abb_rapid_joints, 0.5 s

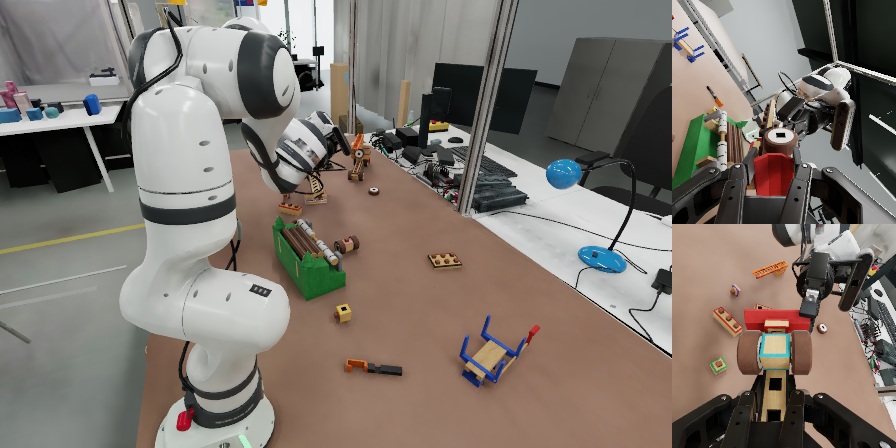R joints 55 8 -2 -127 -59 177 20, 352 56 259, 44 51 -73, 88 -11 46, 32. L joints 3 28 -19 -119 -76 85 81, 403 138 275, -45 -89 10, -37 29 88, 44. Camera 53 -936 716, 30 79 -53, 93 -36 0
T_ROB_R: MoveAbsJ [55.2,7.6,-1.7,-126.8,-58.6,176.6,20.0], vmax, fine, tool0;
T_ROB_R: g_MoveTo 32.2;
T_ROB_L: MoveAbsJ [3.1,27.8,-19.2,-118.6,-75.8,85.2,81.4], vmax, fine, tool0;
T_ROB_L: g_MoveTo 44.2;

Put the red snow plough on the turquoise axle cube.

T_ROB_R: g_MoveTo 0.0;
T_ROB_L: MoveAbsJ [3.4,25.4,-19.2,-121.6,-78.1,86.0,82.2], vmax, fine, tool0;
T_ROB_L: g_MoveTo 3.9;
